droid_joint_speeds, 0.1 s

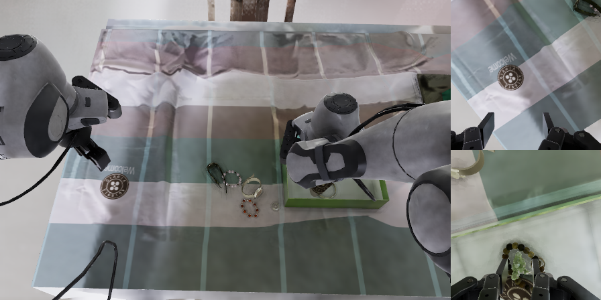R joints -5 21 12 -135 -10 155 -61, 503 -232 34, 0 0 -100, 97 -26 0, 34. L joints 6 -19 -6 -144 -2 125 36, 426 308 256, 0 0 -100, -58 -82 0, 63. Camera 69 -7 964, 48 1 -88, 3 -100 0

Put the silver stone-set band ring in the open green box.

[-0.01, -0.07, 0.02, -0.02, 0.03, -0.04, -0.01, 0.62, 0.00, 0.00, 0.00, 0.00, 0.00, 0.00, 0.00, 0.30]
